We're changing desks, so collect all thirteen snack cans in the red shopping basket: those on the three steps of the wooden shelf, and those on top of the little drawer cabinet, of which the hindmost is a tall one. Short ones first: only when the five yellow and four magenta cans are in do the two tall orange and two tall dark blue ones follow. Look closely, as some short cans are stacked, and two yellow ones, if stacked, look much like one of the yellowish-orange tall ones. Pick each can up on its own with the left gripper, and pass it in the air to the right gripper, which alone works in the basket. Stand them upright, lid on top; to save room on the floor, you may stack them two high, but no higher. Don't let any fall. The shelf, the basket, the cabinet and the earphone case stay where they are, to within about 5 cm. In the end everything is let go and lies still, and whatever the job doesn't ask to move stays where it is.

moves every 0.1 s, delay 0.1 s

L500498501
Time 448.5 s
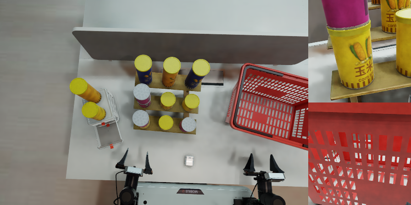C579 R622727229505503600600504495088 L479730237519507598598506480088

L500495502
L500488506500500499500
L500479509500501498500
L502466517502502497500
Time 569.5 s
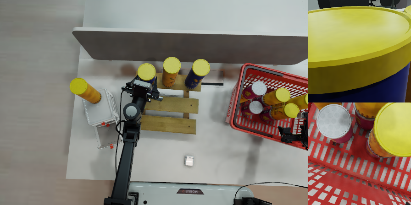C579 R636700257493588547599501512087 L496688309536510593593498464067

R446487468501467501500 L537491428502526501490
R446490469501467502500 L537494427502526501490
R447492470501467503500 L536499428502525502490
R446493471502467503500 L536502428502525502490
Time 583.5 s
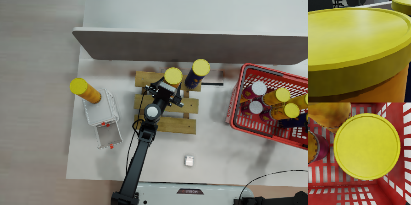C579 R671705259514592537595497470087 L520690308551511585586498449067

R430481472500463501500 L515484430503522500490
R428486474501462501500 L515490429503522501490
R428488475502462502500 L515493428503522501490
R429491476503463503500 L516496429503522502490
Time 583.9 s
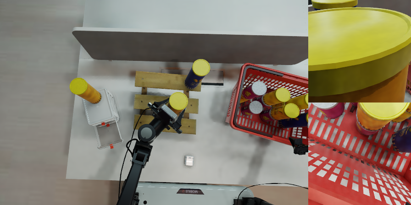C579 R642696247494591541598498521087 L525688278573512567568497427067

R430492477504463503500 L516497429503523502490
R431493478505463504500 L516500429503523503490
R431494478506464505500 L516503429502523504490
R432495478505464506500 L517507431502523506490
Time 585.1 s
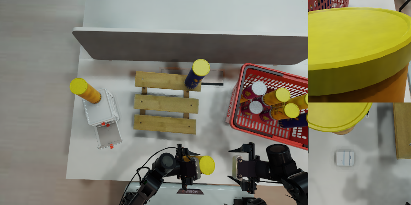C579 R564691223437578503505500600087 L548705223591542504506496400067

R453506495499492505500 L515499498502502500490
R468506498499498503500 L508494499503501498490
R478506500 L504492500503501497490
R489504502 L502492500502501498490
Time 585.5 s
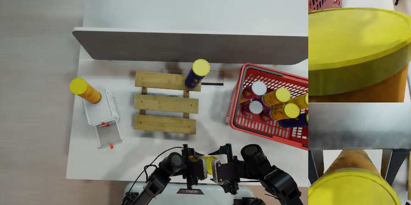C579 R551693222434575498498500600087 L551706223590544503505498400067

R495502502 L502492499501502498490
R498501501 L501492499501502498490
R498501501 L501492498502502498490
R498501501 L501494498
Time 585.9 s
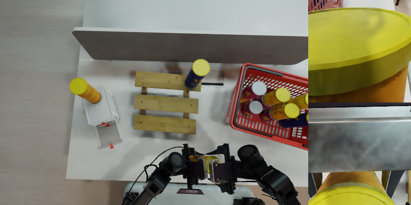C579 R550693222434575499498500600087 L551706223590544503505498400067

R498501501 L501495498
L501496498
L500497499
hold
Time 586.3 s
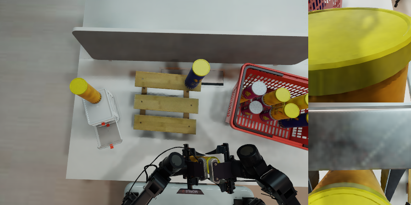C579 R550693222434575499499501600087 L552705223590543502504498400067

hold
hold
hold
R500500499499499501460
R500500500500499500460
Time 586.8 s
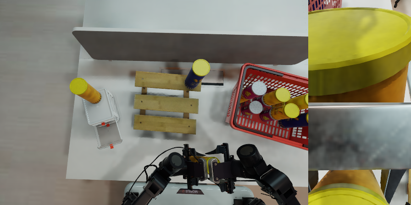C579 R550693222434575498498501600080 L552705223590543502503499400067

R500500500500500500460
R501501500500500500460
R501501500500500500460
R500500500500500500460
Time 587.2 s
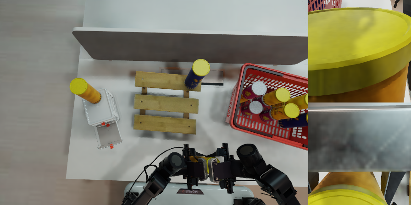C579 R550693222434575498498501600067 L552705222590543502503498400067

hold
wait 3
L500500500500499499522
L501500500500499499522
L501500500500500500518
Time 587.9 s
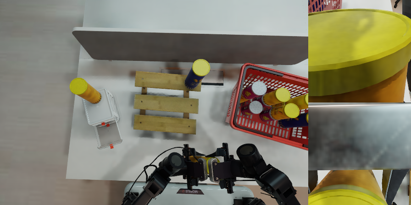C579 R550693222434575498498501600067 L552704223591542503503500400077

L499506500498500502500
L499507500498500502500
L499504500
L499503500
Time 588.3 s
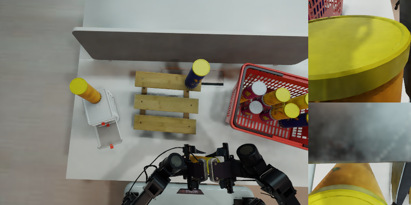C579 R550694222434575498498501600067 L552703223591542503503500400087

L499503500
L500502500
R504496500 L497500500
R509494500 L494498500
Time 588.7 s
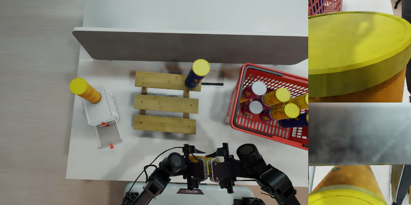C579 R550693222434575498498501600067 L552704223591542502503499400087

R520487498500504499490 L486494499
R528482496500507497490 L480489499
R539474495501516496490 L474485501501499499500
R546473497502524495490 L471483503501498499500
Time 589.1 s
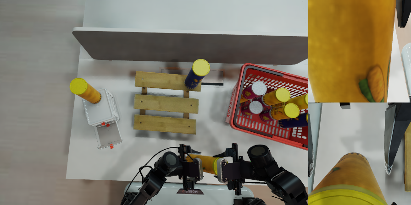C579 R558688222435576503505501600067 L546702223590543503504498400087

R548467506505530497490 L473483508501495499500
R546463515508532500490 L476484513501493498500
R545460527511533502490 L480484525502489497500
R544459534513533504490 L484484533503486497500
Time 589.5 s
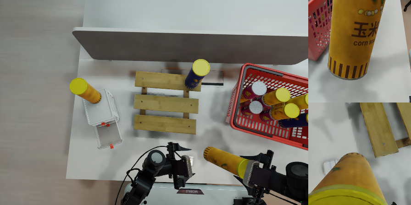C579 R577671227443573537545490589067 L535696229591540513514499401087

R543465540514531503490 L490485545504483497500
R541470545513530501490 L493487556504480497500
R539482547509528499490 L497488561504478496500
R538493547505526498490 L499487562505478494500
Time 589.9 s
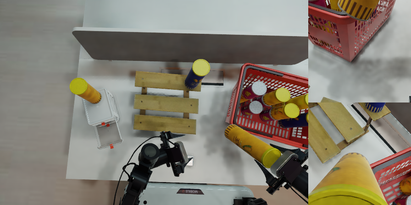C579 R590661239458565563571481568067 L533693244588537531533501406087

R536508546500525497490 L500487564506477493500
R535517547497524497490 L501487564506477493500
R531532547491524499490 L501486564507477492500
R528544547486524500490 L502486562508478491500
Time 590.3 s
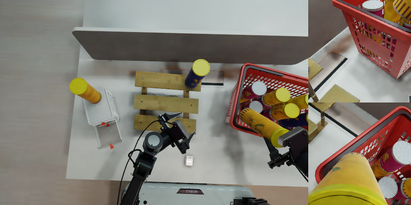C579 R602666255479569570587480546067 L533691268578530555557502418087

R522556541483523502490 L503486561509479490500
R518562536481522504490 L503486560510479489500
R514560530483519504490 L502486554510481490500
R512559527485517503490 L502486548510483491500
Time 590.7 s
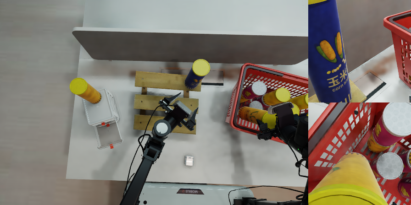C579 R609692271492586551597495523067 L536691293562516576577501437087

R510555522487514501490 L503487537508487492500
R509551519489512500490 L504490529506491494500
R509545515491510499490 L503491519504494496500
R509540512493509499490 L502492512503497497500
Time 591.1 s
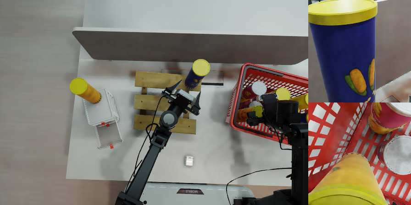C579 R611711277494593537599501511067 L538691304555509583583500445087

R507527508497506498490 L500492506503498498500
R506516504499504497490 L499492503502498498500
R506505502501502497490 L498492501502498499500
R506500501501502497490 L498492501502498499500
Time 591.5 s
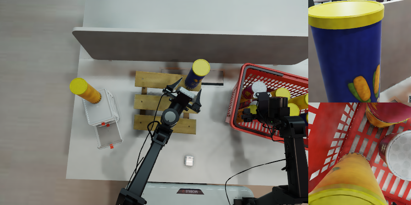C579 R612722279496595532600503506067 L539691306554508584584500445087

R505498501501502497490 L498493501
R505497500501502497490 L498492501
R505497500501501497490 L499493501
R505497500501501497490 L500495500
